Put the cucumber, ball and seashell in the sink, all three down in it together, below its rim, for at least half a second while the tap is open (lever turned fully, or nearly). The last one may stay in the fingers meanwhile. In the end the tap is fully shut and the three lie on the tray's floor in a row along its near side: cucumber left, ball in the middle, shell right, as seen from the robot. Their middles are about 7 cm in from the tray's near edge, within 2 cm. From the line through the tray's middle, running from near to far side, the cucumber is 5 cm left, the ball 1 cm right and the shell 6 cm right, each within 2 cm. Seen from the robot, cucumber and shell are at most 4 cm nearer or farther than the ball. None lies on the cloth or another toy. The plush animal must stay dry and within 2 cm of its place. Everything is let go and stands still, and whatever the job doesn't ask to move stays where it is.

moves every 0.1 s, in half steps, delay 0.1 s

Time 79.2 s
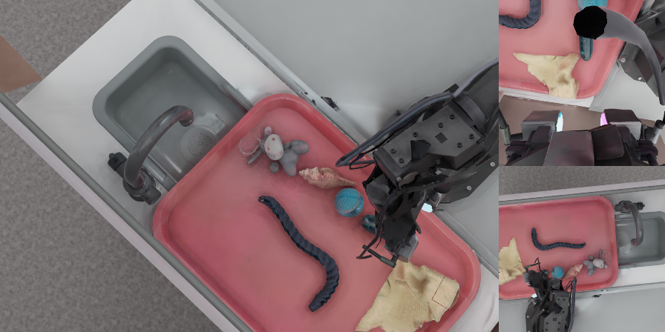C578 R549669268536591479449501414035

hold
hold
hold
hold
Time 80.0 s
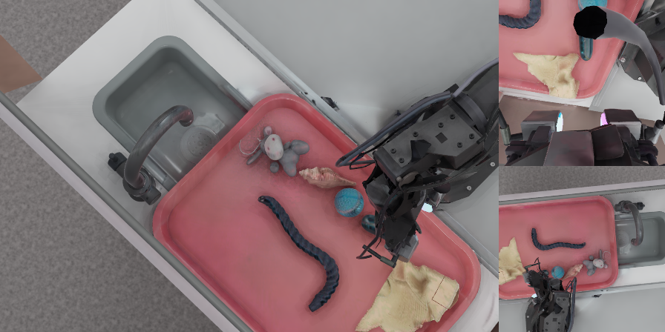C578 R549669268536591479449501414035

hold
hold
hold
hold
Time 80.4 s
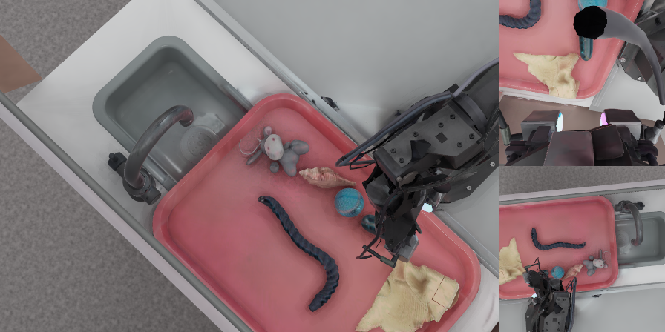C578 R549669268536591479449501414035

done
